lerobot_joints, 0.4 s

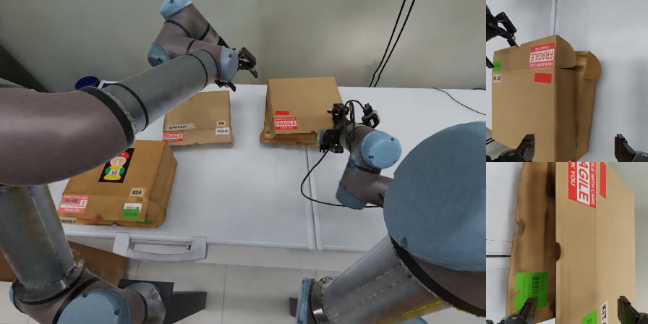R joints 74 -75 137 -200 -74 78, 587 -256 141, 77 7 -64, 64 4 77, 88. L joints 70 -60 79 -126 -122 -29, 695 40 220, 5 -58 -81, -6 81 -59, 88. Camera 75 2 750, 50 5 -87, 6 -100 -2
{"right_j1.pos": 74.3, "right_j2.pos": -75.1, "right_j3.pos": 136.8, "right_j4.pos": -199.9, "right_j5.pos": -73.9, "right_j6.pos": 77.6, "right_grip.pos": 100, "left_j1.pos": 69.6, "left_j2.pos": -59.7, "left_j3.pos": 79.4, "left_j4.pos": -126.1, "left_j5.pos": -122.3, "left_j6.pos": -28.7, "left_grip.pos": 100}

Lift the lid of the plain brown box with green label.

{"right_j1.pos": 75.7, "right_j2.pos": -80.5, "right_j3.pos": 130.6, "right_j4.pos": -186.8, "right_j5.pos": -75.3, "right_j6.pos": 77.5, "right_grip.pos": 100, "left_j1.pos": 69.6, "left_j2.pos": -59.7, "left_j3.pos": 79.4, "left_j4.pos": -126.1, "left_j5.pos": -122.3, "left_j6.pos": -28.7, "left_grip.pos": 100}
